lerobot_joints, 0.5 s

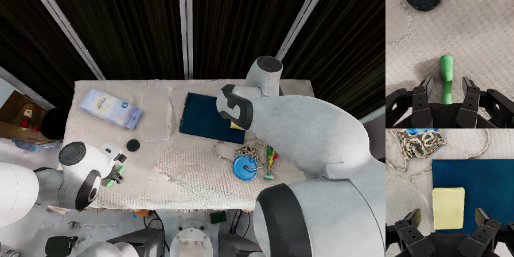R joints 28 24 -22 -121 14 142 140, 576 -181 98, 0 0 -100, 14 99 0, 85. L joints 50 7 -29 -168 26 173 -18, 312 325 25, 0 0 -100, -53 -85 0, 47. Camera 185 6 879, 38 2 -93, 6 -100 1
{"right_j1.pos": 28.1, "right_j2.pos": 23.7, "right_j3.pos": -21.8, "right_j4.pos": -120.6, "right_j5.pos": 13.7, "right_j6.pos": 141.8, "right_j7.pos": 140.3, "right_grip.pos": 100, "left_j1.pos": 49.7, "left_j2.pos": 6.7, "left_j3.pos": -28.7, "left_j4.pos": -167.9, "left_j5.pos": 26.4, "left_j6.pos": 173.1, "left_j7.pos": -18.2, "left_grip.pos": 55}

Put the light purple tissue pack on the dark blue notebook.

{"right_j1.pos": 28.1, "right_j2.pos": 23.7, "right_j3.pos": -21.8, "right_j4.pos": -120.6, "right_j5.pos": 13.7, "right_j6.pos": 141.8, "right_j7.pos": 140.3, "right_grip.pos": 100, "left_j1.pos": 56.6, "left_j2.pos": -1.8, "left_j3.pos": -39.9, "left_j4.pos": -159.2, "left_j5.pos": -8.2, "left_j6.pos": 157.4, "left_j7.pos": 26.9, "left_grip.pos": 71}
